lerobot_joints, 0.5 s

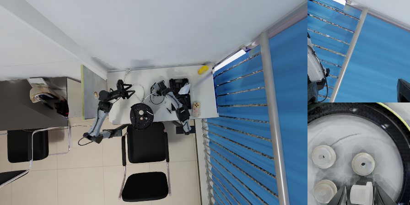R joints 29 134 102 -39 -9 -23, 447 -126 14, 21 30 -93, 80 -60 -1, 27. L joints -24 98 94 3 49 -112, 395 86 429, 29 -96 -1, 38 10 92, 76. Camera 249 -73 1207, 5 1 -100, -4 -100 -1
{"right_j1.pos": 28.6, "right_j2.pos": 134.0, "right_j3.pos": 102.2, "right_j4.pos": -38.7, "right_j5.pos": -9.0, "right_j6.pos": -22.6, "right_grip.pos": 27, "left_j1.pos": -23.7, "left_j2.pos": 98.1, "left_j3.pos": 94.1, "left_j4.pos": 2.5, "left_j5.pos": 49.3, "left_j6.pos": -112.2, "left_grip.pos": 77}

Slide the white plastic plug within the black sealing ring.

{"right_j1.pos": 22.7, "right_j2.pos": 131.0, "right_j3.pos": 107.1, "right_j4.pos": -44.9, "right_j5.pos": -24.4, "right_j6.pos": -23.0, "right_grip.pos": 27, "left_j1.pos": -23.7, "left_j2.pos": 98.1, "left_j3.pos": 94.1, "left_j4.pos": 2.5, "left_j5.pos": 49.3, "left_j6.pos": -112.2, "left_grip.pos": 78}
